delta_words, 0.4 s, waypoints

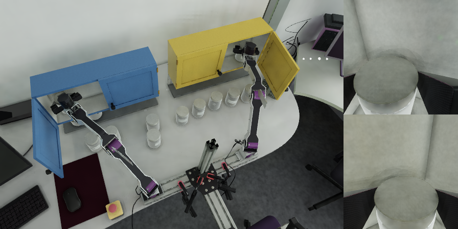R 501 1020 1191, 14 25 96, 99 0 -15, 77. L -612 1023 745, -63 33 70, 74 0 67, 75. Camera 1273, 1 85 53, 100 -1 0

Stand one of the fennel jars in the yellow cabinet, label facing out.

R left 1 up 21 near 10 tipaway 0 open 11 L right 14 up 20 near 17 tipnear 1 open 14
